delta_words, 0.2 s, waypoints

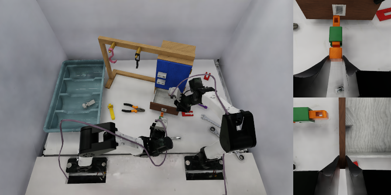R 188 852 455, -61 78 16, 25 0 97, 10. L 81 879 354, 23 32 92, 97 0 -24, 23. Camera 942, 1 85 53, 100 -1 0

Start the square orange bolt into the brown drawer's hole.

R close 10 L right 5 down 1 near 1 tipnear 1 cw 1 close 23
